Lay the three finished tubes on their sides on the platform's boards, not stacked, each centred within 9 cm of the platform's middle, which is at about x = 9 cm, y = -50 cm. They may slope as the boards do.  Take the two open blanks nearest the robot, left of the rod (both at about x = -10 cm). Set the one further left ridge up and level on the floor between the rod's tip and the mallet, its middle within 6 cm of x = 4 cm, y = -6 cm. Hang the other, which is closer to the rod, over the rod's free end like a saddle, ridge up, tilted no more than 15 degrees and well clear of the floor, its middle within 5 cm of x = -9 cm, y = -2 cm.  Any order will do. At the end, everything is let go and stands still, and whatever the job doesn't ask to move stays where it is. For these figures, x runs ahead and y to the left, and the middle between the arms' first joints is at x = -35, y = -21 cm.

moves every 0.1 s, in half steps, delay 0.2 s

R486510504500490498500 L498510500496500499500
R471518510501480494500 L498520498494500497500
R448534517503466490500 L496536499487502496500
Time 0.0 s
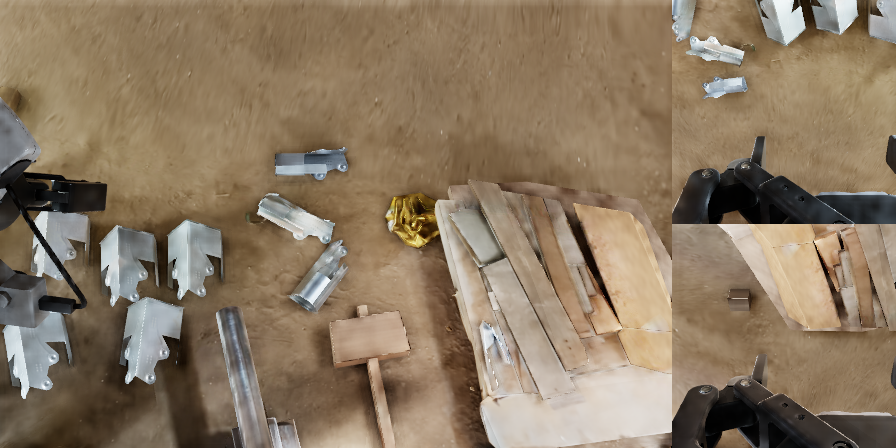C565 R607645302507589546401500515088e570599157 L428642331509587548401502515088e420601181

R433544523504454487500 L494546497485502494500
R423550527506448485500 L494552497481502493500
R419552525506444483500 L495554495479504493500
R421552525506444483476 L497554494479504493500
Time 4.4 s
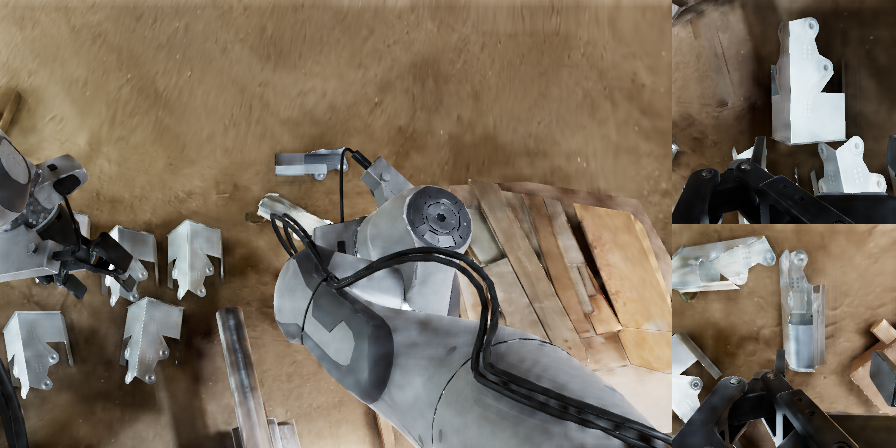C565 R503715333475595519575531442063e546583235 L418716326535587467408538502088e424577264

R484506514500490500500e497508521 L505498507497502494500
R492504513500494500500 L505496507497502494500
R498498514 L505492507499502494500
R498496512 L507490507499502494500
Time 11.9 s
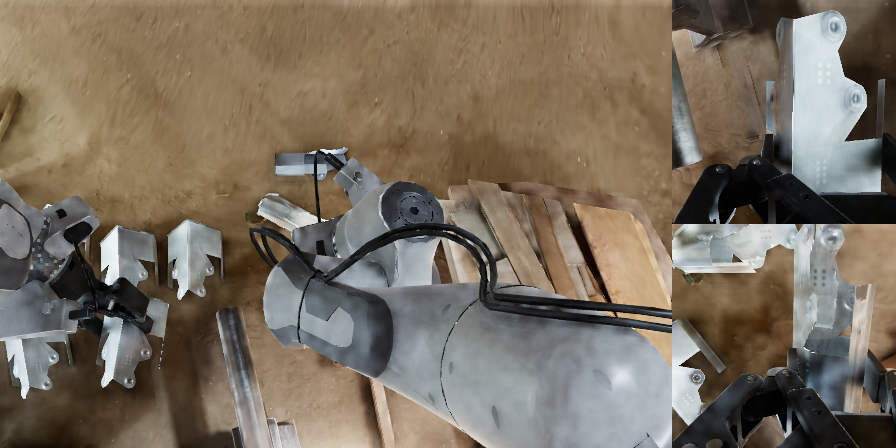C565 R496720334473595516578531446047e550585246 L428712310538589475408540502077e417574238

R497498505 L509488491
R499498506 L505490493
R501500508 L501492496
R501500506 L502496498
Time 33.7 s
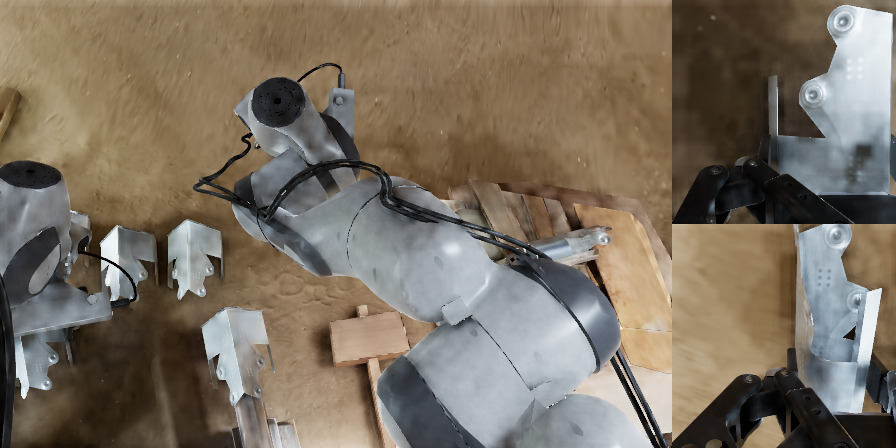C565 R483738395500595531498531405049e535630280 L384738312473588461415459468080e419581274

R501500496
R501500496
R501488494 L502480500
R501476492 L502462500
R500446488 L502416500
R502420484 L502376502
R503400479 L504344501
R505392477 L506328501
R507422479 L510370499505502495490
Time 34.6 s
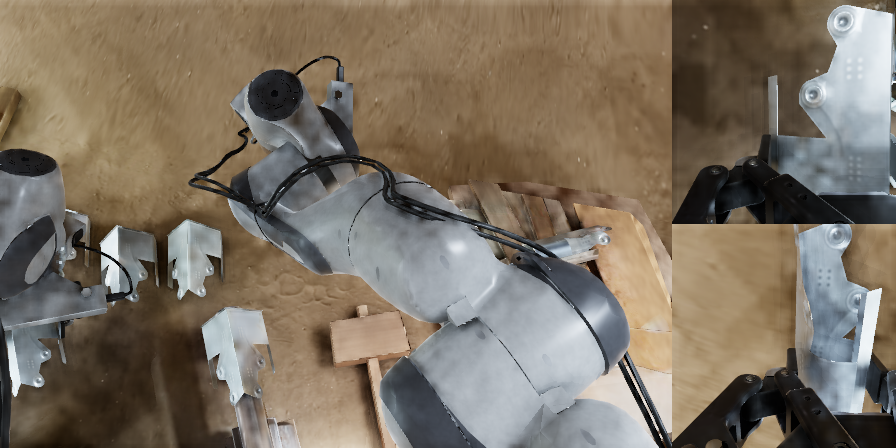C565 R482728394500595531498531405049e536624278 L383724313471587460416457468080e422577264

R510456485 L514418496505502495490
R511488488 L513464494503502494490
R509504495 L515492492499502494490
R508508499 L514500496499502494490
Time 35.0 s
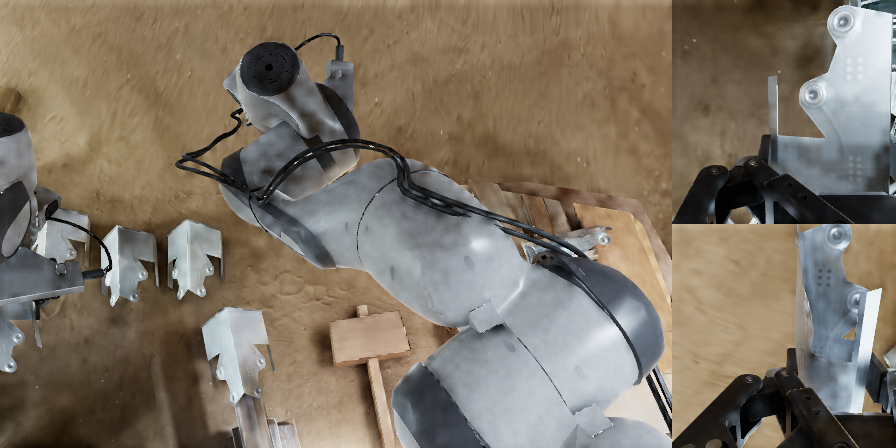C565 R482719392500595531498531405049e537618276 L383711313471588462416457466080e425574252

R504504501 L512500498499502494490
R501500506 L508498501
R501498506 L504496501
R499498506 L500496502
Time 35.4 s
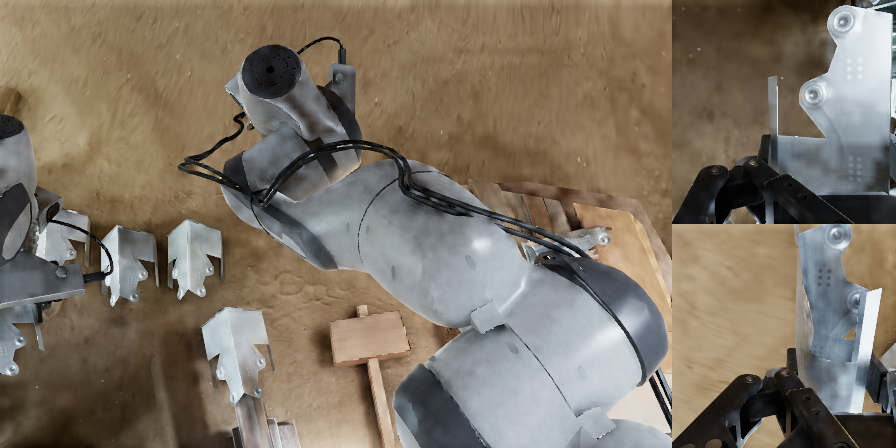C565 R483720391501595530498530405049e537617275 L384711312472588462415459467080e425574251

R499500506 L498494502
R499500504 L498494502
R497500505 L496496501
R497500505 L498496500
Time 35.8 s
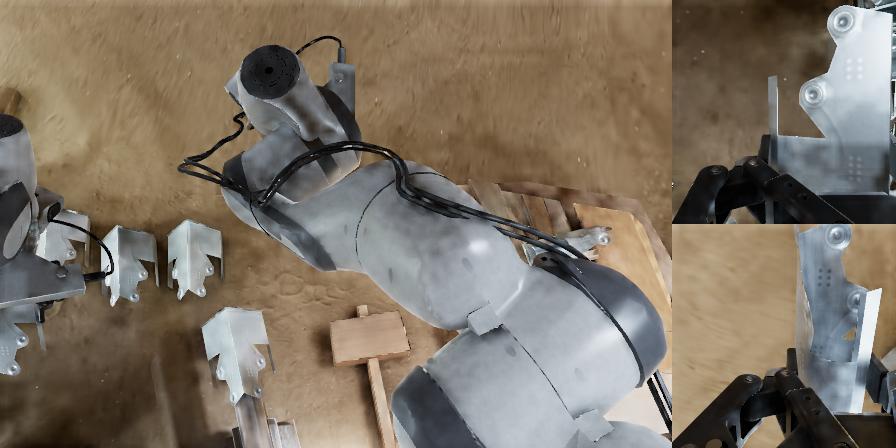C565 R483720391502595531498531405049e537617275 L384711312473588462414460468080e425574250

R497500505 L498498500
R496502503
R496502503
hold
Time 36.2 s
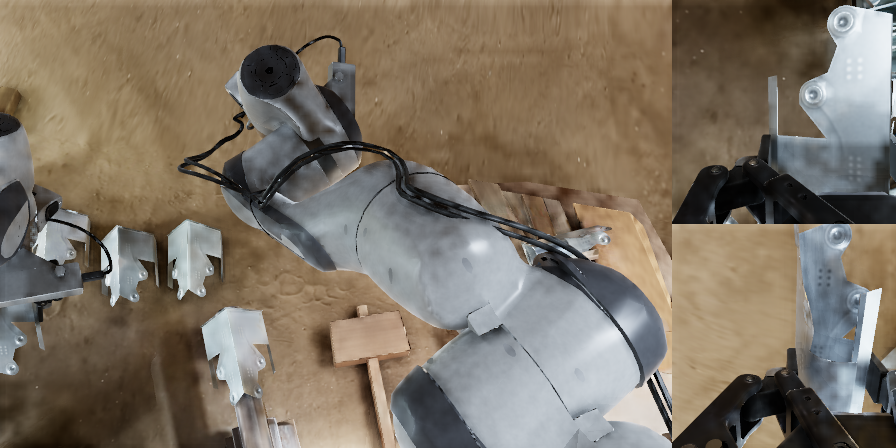C565 R483720392501595531498531405049e537617275 L384710312473588462415460467080e425574250

R518494485500506502490 L519498509
R540486468501514504490 L541494521
R562476449501522504490 L561490530
R575466429499526504490 L572486537500502502490
R581458416499526504490 L574484538
R564464425497520505490 L554488529
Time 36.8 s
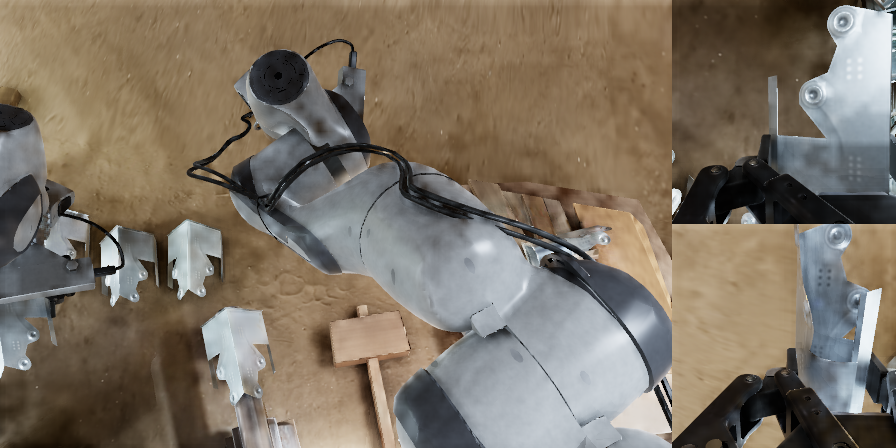C565 R490718389503594533488533406049e538612272 L393709316474589462413461469080e426574250

R566466420497520505490 L552490527
R570468420499522504490 L554490529
R577468415499524504490 L565490534501498504490
R561474427498518502490 L550492529
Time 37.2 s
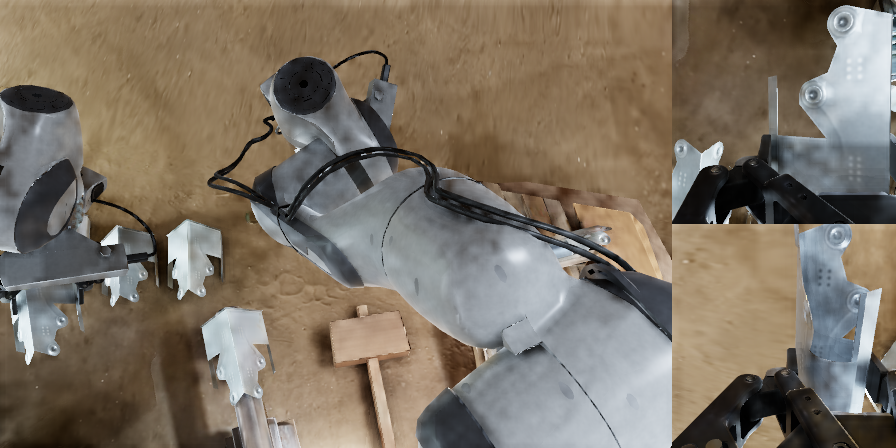C565 R498714383504595532478532408048e541603266 L401708319473589463413461470080e428574250

R560470425498518502490 L555494531
R564468425501520504490 L557496533
R572466420501522504490 L566496538
R557472432501516504490 L551500533
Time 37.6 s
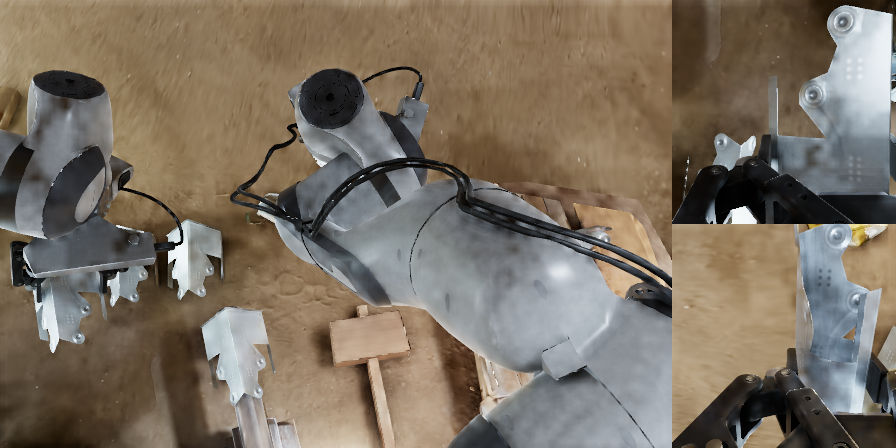C565 R507711376507594532467532411048e545596260 L409705323473589464412461471080e429574251

R559470427501516504490 L555502535
R560468425501520504490 L559502536499496504490
R568466420501522504490 L568502539
R551472432499516504490 L553504533
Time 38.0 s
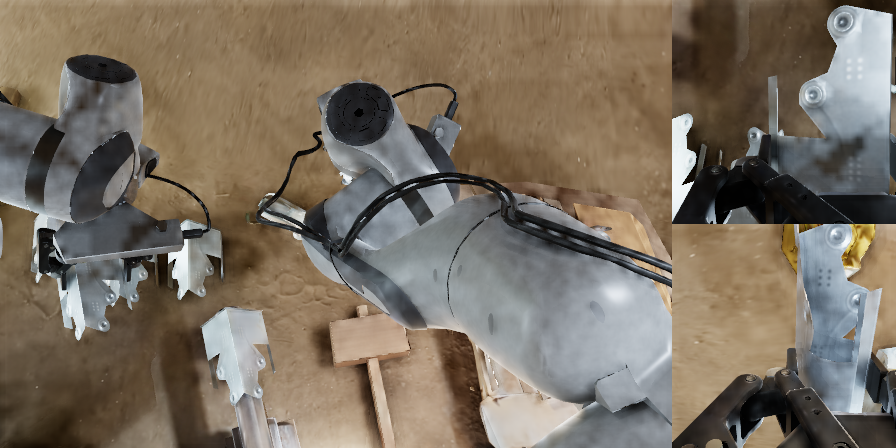C565 R517707367510594532456533416048e550588253 L419703327472589464412461471080e430574253

R553470430499516506490 L555504535499498504490
R557468430501518506490 L559504536
R566466424501522506490 L570504539
R552472434501516504490 L555506533
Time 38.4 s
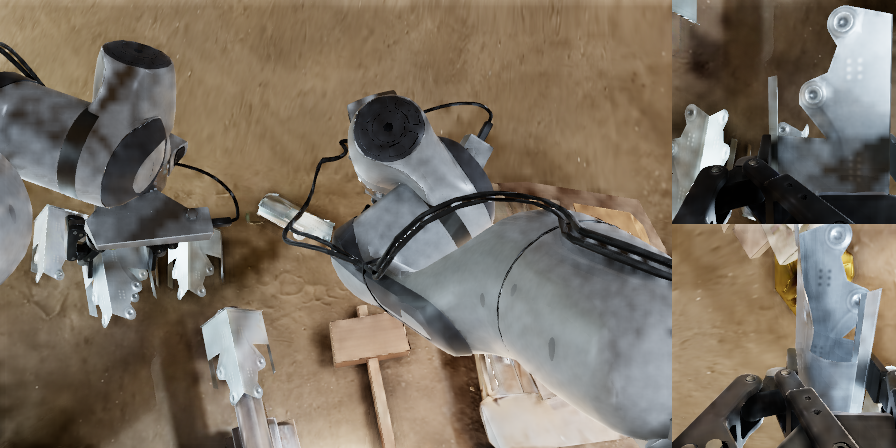C565 R526703360512594532447533422048e556583247 L428701330472589465412461472080e432574256

R553470430499518506490 L559508534
R557468428499520506490 L563510536496496503490
R566466422499522504490 L572508539
R552470434499516504490 L557510533
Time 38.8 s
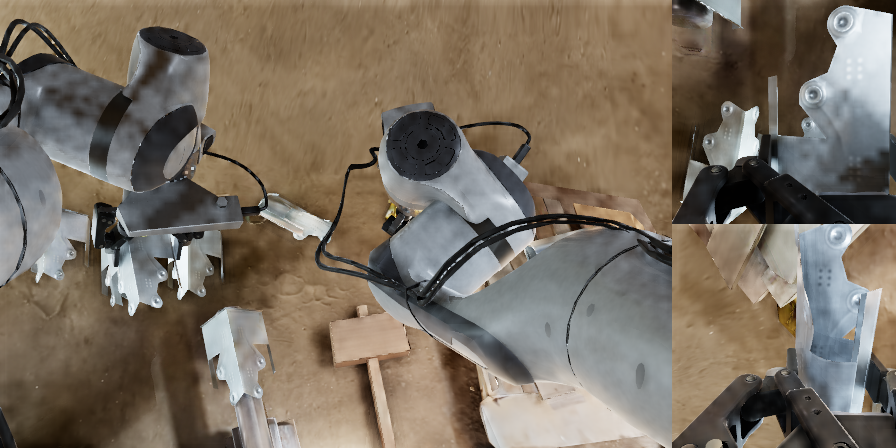C565 R535700353513594532438533429048e565579241 L437700334472589464412461473080e434575259

R555468432499516504490 L561514532
R561468431499520504490 L565516532499496504490
R571466426499524504490 L575516532
R558470440498518502490 L560516528
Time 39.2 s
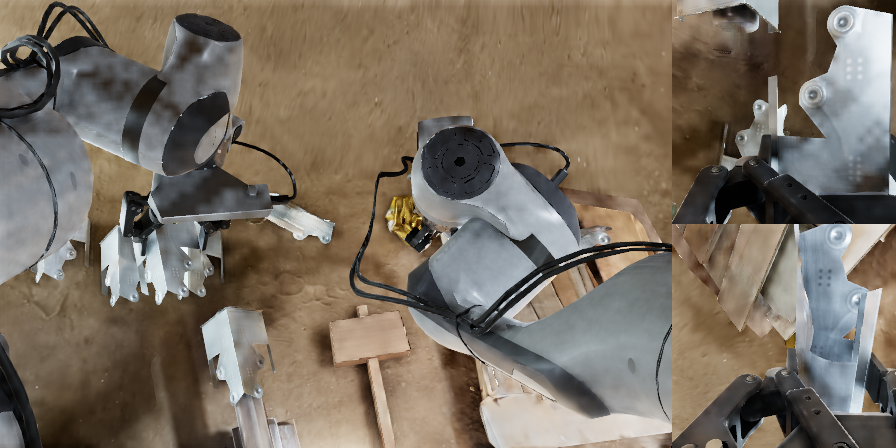C565 R543697346514594530430532436048e575576235 L446700337471589464412461474080e435576263

R565470441501518504490 L564520526
R571470440501520504490 L566524525
R582472436500522502490 L576526524498496502490
R565474447500516502490e560498433 L562526522
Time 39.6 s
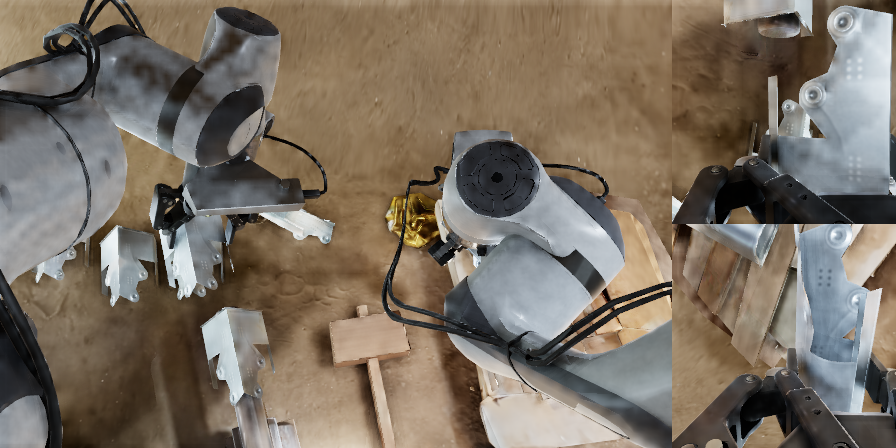C565 R550694340515594529424530442048e583574229 L454700339471589465412461475080e437578267

R570476448502518502490e557502428 L563532516
R576476447502520502490 L566538511
R585478444502524500490 L574544508
R568480454502518500490 L560540510
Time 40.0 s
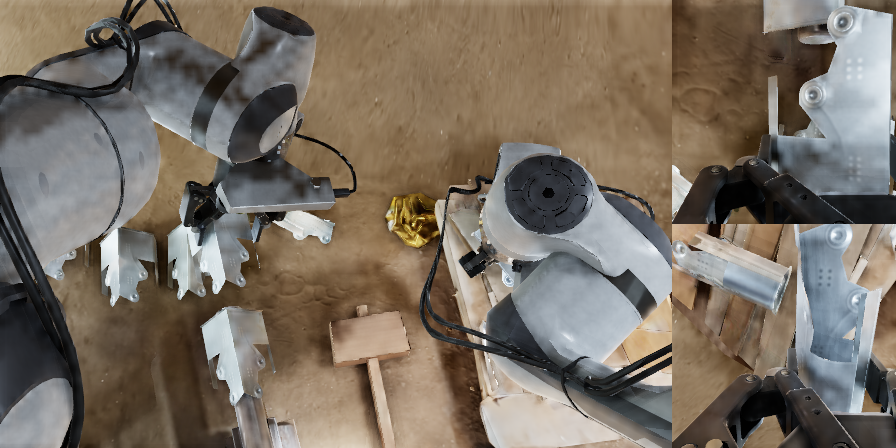C565 R560693334516595528418528451048e591574222 L463702340470589465411461476080e440580271

R571484458502518500490 L558548508500496502490
R579490459502520500490 L557558506
R591496457502524500490 L563566504
R574496466502518498490 L553560507
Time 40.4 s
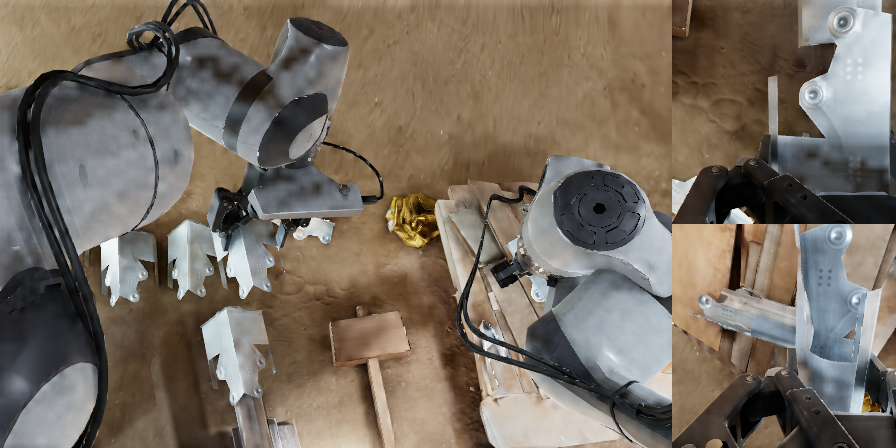C565 R570692329517595526412527460048e596575215 L471706339469588464411460477080e443582275

R577502469502518500490 L550570509
R581510473504520499490 L546580512504496499490
R594518475504524499490 L548590512
R574514480504518499490 L538578513
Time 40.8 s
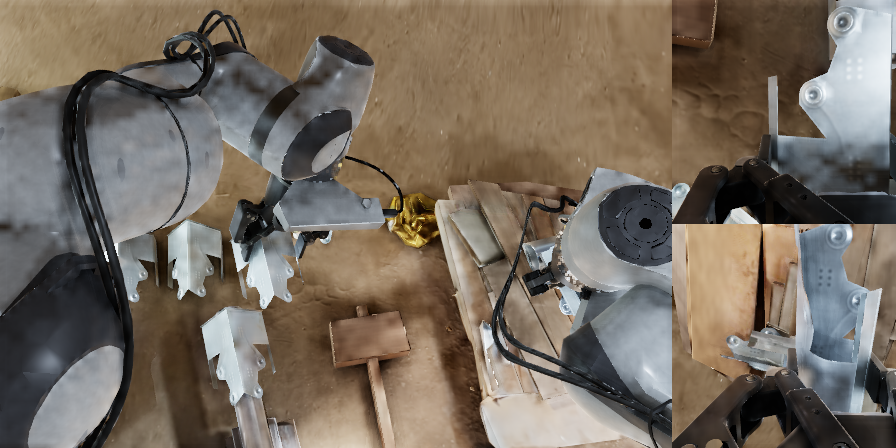C565 R583694324520595524408526471048e599576210 L478713337469588463411459478080e446585280

R567526485504516501490 L530584514
R559536490504512501490 L523586517506496501490
R560542494502512500490 L517588520506498501490
R558546496502510498490 L515584518506498501490
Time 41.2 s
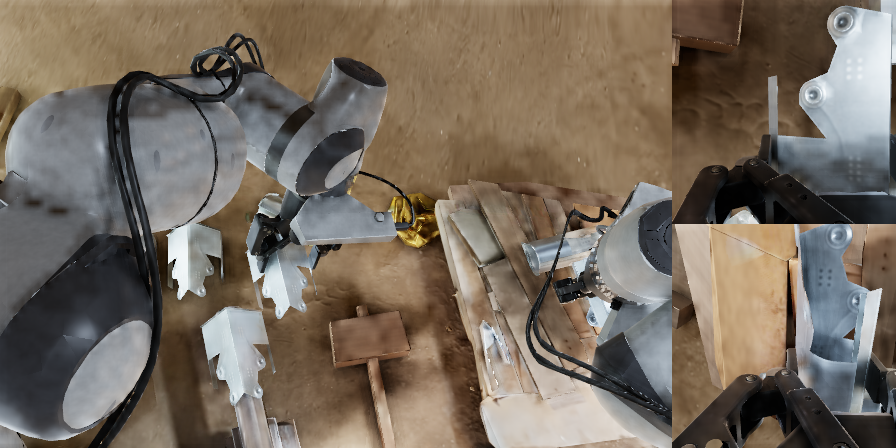C565 R592698322520595524405525480048e599576209 L482722336469588463411460478080e448588284

R542532500501506496490 L511566519506498501490
R531532504 L509558519506496501490
R523530507 L507552519506496501490
R521532507 L505550520506496501490
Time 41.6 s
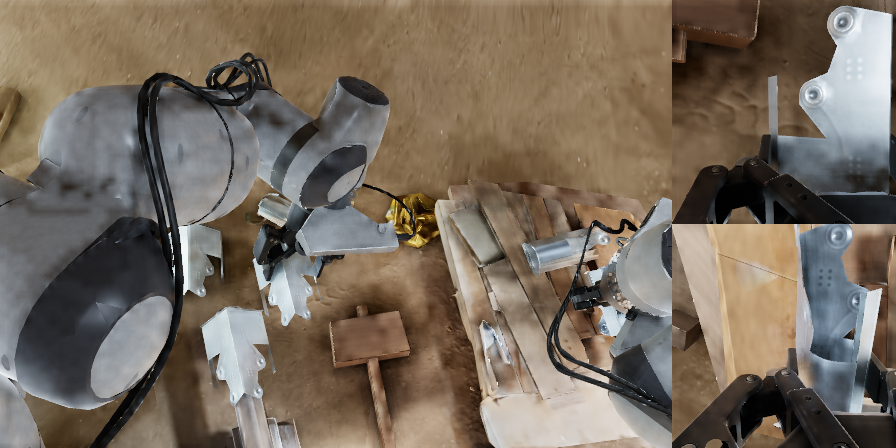C565 R597703321520595523404524483048e598575211 L483728336469588463411460478080e449591288

R521530505 L505548520506498501490
R519524506 L505544520506498503490
R519520506 L506544517506498503490
R519518506 L506544517506496501490
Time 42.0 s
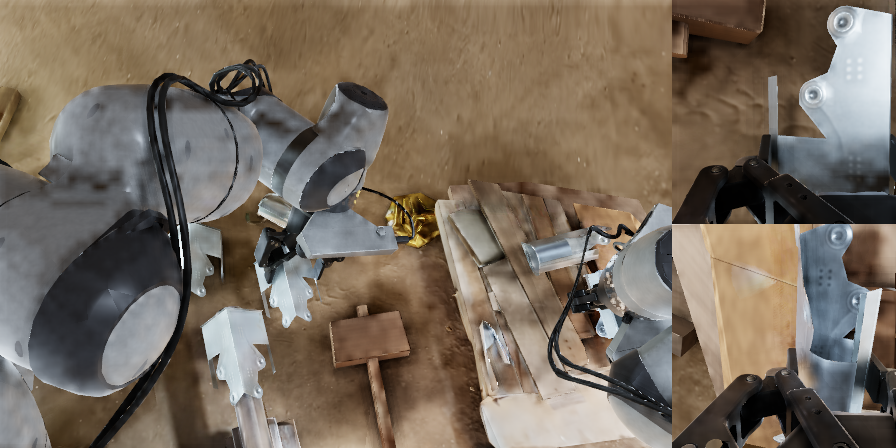C565 R597707321520595523404524484048e596575216 L483731337469587462411460478080e450593290

R519518507 L506544517508496501490
R519516507 L504542518508496501490
R519514507 L504538516506498501490
R517510508 L504534516506498501490
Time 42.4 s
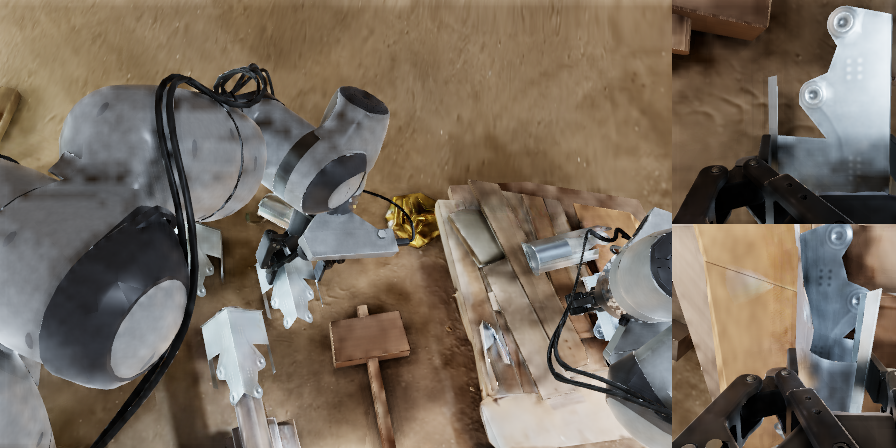C565 R597710321520595523404524484048e594574219 L483734337469588463411460478080e451594291

R517506508 L504532516506498501490
R517502508 L504530516506498501490
R517500508 L504528516506498501490
R517500508 L504528516506498501490
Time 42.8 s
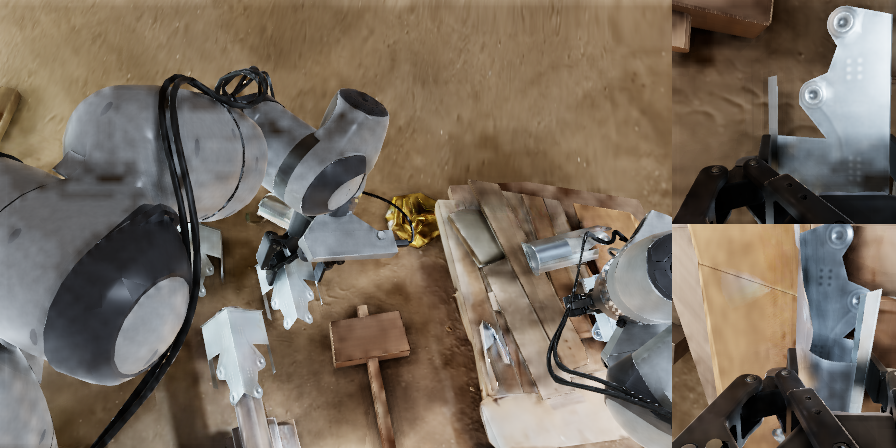C565 R597711321520595523404524484048e594574220 L483734337469587462411459478080e451594292

R515500508 L504526512506496501490
R511500507 L503518508
R505498505 L503510504
R505498503
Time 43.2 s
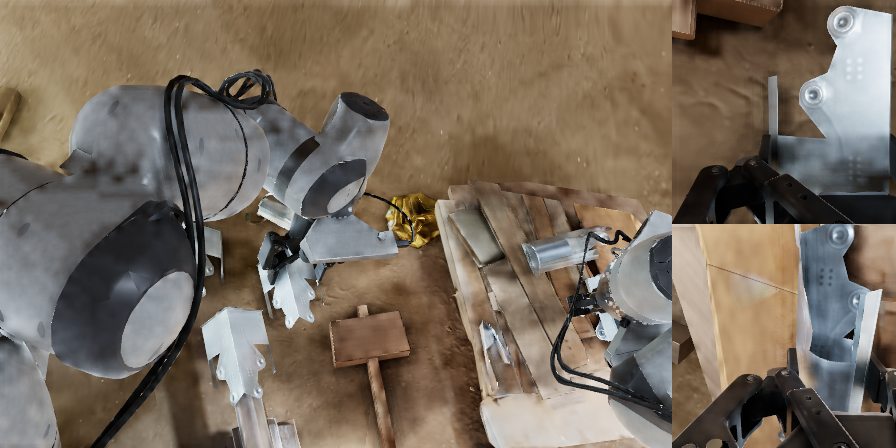C565 R599711322521595524405525483048e593574221 L483738338469588464412460476080e451596293

R505498503 L500496502
L500496500
hold
L498498498
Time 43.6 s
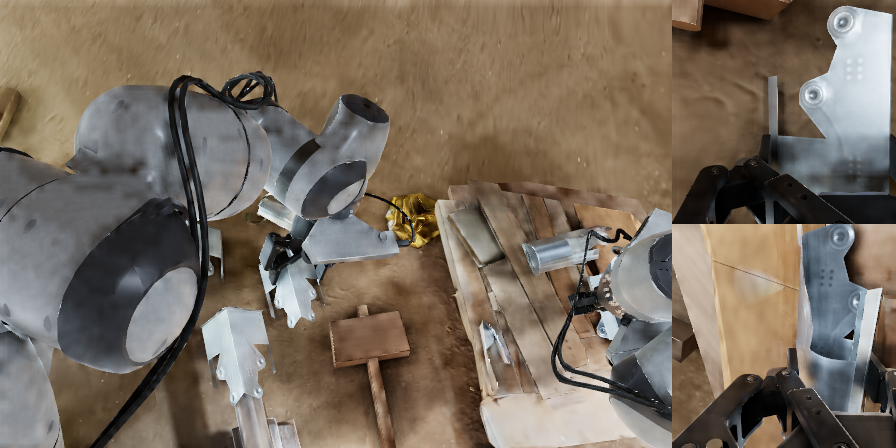C565 R600711322522595524405526483047e593574221 L484738339469588465412460475080e451596294

L498498498
L498498498
L498498498
L498498498
L498498498
R500500498498502500514 L498498498500502500514
R500500498498502500514 L498498498500502500507
R500500498498502500514 L498498498500500500507
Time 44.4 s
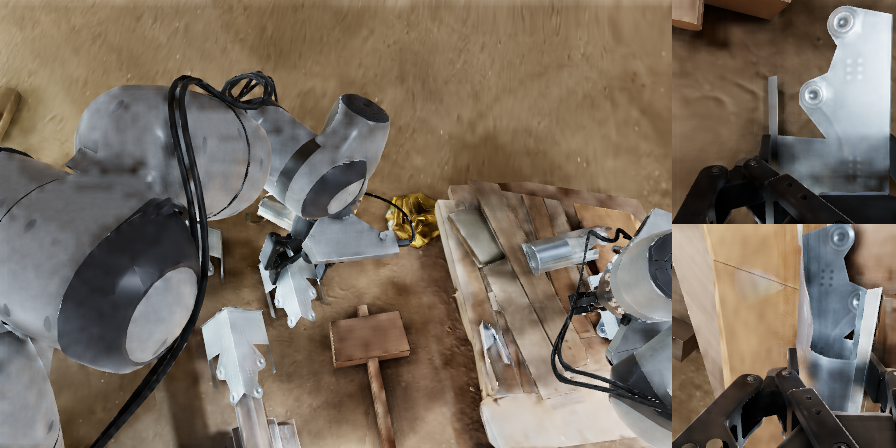C565 R600711322522595524405526483047e593574221 L484738339469588465412460475080e451596294

R498500498498500500508 L499498496
R498500498 L499498496
R495502497 L499498496
R496500499 L499498496
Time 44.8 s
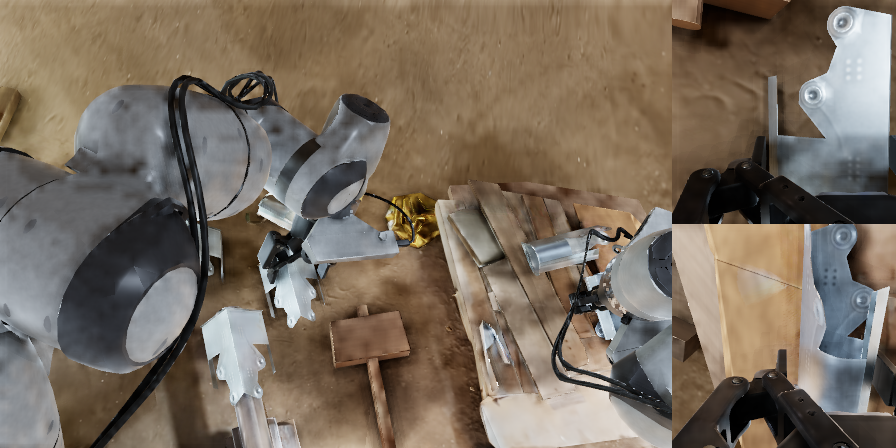C565 R600711323522595523405526484061e593574221 L484738339469588465412460476087e451596294

R496500499 L499498496
R496500499 L499498496
R496500499 L499498496
L500498498
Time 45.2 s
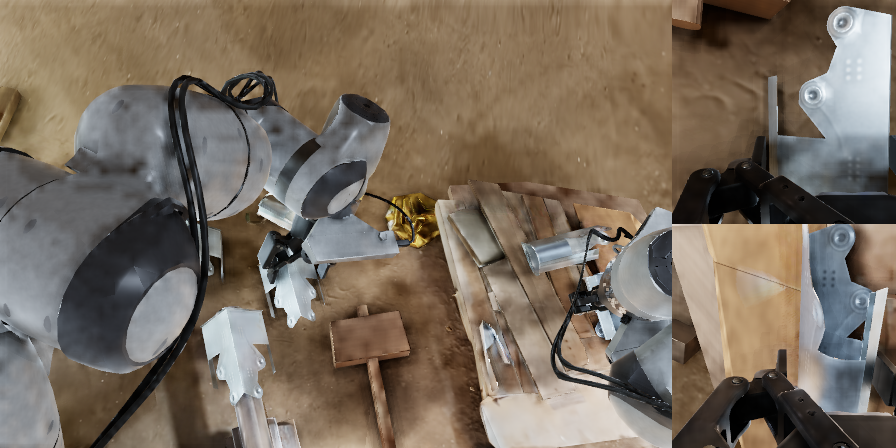C565 R600711322522595523405526484061e593574221 L483738339469588465412460476087e451596294

hold
hold
hold
hold
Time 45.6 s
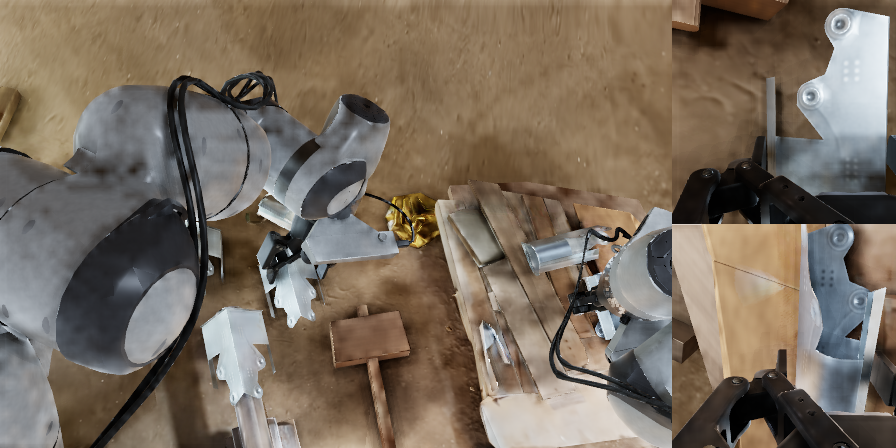C565 R600711322522595523405526483061e593574221 L483738339469588465412460476087e451596293

hold
R494472499 L508482501
R486446498 L517466504
R449422509 L523436505
R414406518502494502500 L527412504
R396424524502490500500 L516406502498502498500
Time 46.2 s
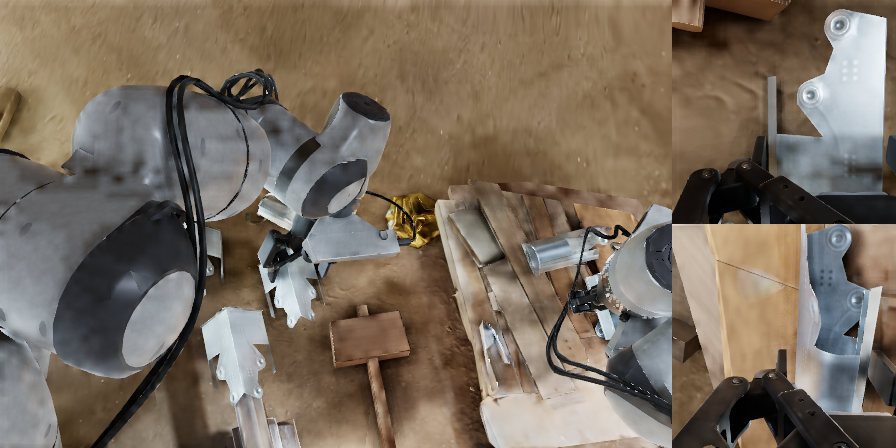C565 R596705323523595521405526483061e594574218 L485734339470589466412460475087e451594291

R395448526502486500500 L502412500497502494500
R405470527500484498500 L489422495497502490500
R436486523499488496500 L485446492495502491500
R441494528497488494500 L470454486494504489500
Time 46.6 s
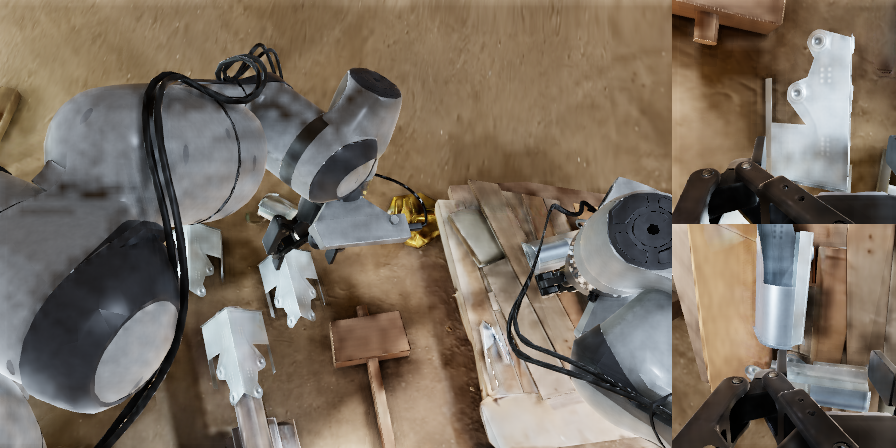C565 R581697326520595524406526477061e596575214 L487723341471590468411463474087e449590286

R438502533497488494500 L459458481494504487500
R425504540497486494500 L453454480496504484500
R440506536499490494500 L461462483498504486500
R439508539499488492500 L460464485500504484500
